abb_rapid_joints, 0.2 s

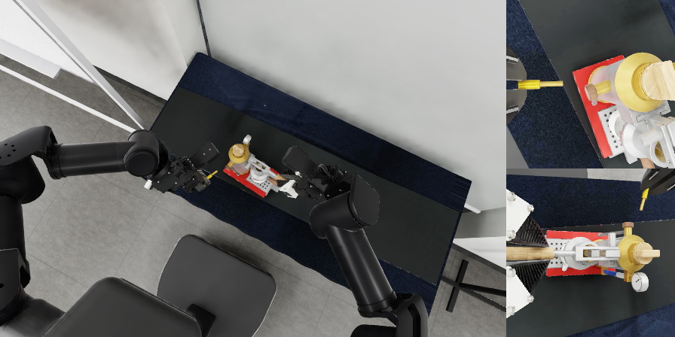R joints -56 -39 63 -98 -9 52 61, 500 -71 210, 5 42 -91, 99 -12 0, 18. L joints -57 52 -82 -106 105 50 45, 392 166 175, 24 -12 -96, -44 -90 0, 10. Camera 273 -83 1174, 22 12 -97, 45 -89 -1
T_ROB_R: MoveAbsJ [-55.7,-39.3,62.9,-97.9,-8.6,52.3,61.5], vmax, fine, tool0;
T_ROB_R: g_MoveTo 18.1;
T_ROB_L: MoveAbsJ [-56.5,52.3,-81.9,-105.7,105.2,49.5,44.8], vmax, fine, tool0;
T_ROB_L: g_MoveTo 9.8;

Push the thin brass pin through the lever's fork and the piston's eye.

T_ROB_R: g_MoveTo 0.0;
T_ROB_L: MoveAbsJ [-55.6,50.6,-80.7,-106.9,110.1,46.6,49.6], vmax, fine, tool0;
T_ROB_L: g_MoveTo 0.0;
